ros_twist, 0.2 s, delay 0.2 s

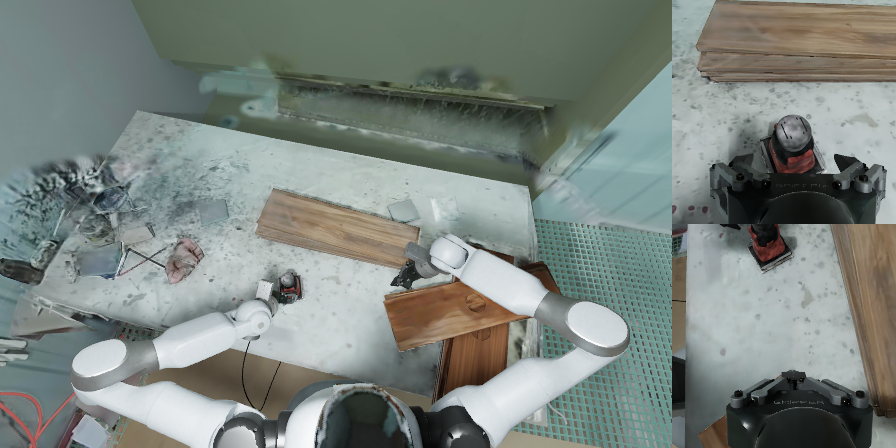R 417 -174 230, 2 38 -92, 92 -38 -13, 0. L 441 206 147, 55 -16 -82, -27 -96 0, 97. Camera 55 40 1355, 47 -2 -88, -3 -100 1

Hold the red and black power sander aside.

right_twist: {linear: {x: 0.037, y: -0.078, z: -0.117}, angular: {x: -0.47, y: -0.03, z: 0.08}}
right_gripper: {position: 0.000}
left_twist: {linear: {x: 0.002, y: -0.001, z: 0.001}, angular: {x: 0.00, y: 0.00, z: 0.00}}
left_gripper: {position: 0.095}
